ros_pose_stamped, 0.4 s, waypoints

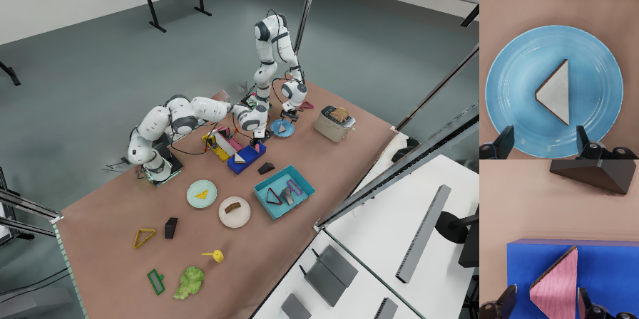R 329 116 95, 0 1 -100, 0 -100 -1, 65. L 322 473 92, -13 4 -99, -89 -44 10, 65. Camera 871 -572 1204, -40 38 -83, 68 73 0
right_pose: {position: {x: 0.3292, y: 0.1159, z: 0.0949}, orientation: {x: -1.000, y: 0.001, z: 0.000, w: 0.005}}
right_gripper: {position: 0.0647}
left_pose: {position: {x: 0.3216, y: 0.4728, z: 0.0918}, orientation: {x: 0.847, y: -0.528, z: -0.064, w: 0.018}}
left_gripper: {position: 0.0648}

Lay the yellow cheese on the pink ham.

right_pose: {position: {x: 0.3312, y: 0.0149, z: 0.1922}, orientation: {x: -0.971, y: 0.241, z: 0.002, w: -0.003}}
left_pose: {position: {x: 0.3216, y: 0.4725, z: 0.0916}, orientation: {x: 0.846, y: -0.528, z: -0.063, w: 0.018}}
left_gripper: {position: 0.0646}
